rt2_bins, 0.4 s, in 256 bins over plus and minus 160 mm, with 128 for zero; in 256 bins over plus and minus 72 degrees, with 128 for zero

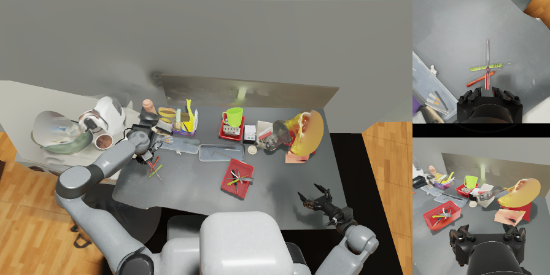R 299 -448 196, 74 32 -59, 39 -92 0, 89. L 504 316 40, 0 0 -100, -60 80 0, 30. Camera 50 31 1386, 40 -2 -92, -3 -100 1

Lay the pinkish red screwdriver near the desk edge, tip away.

0 128 128 128 128 128 128 0 129 128 122 128 128 128 172
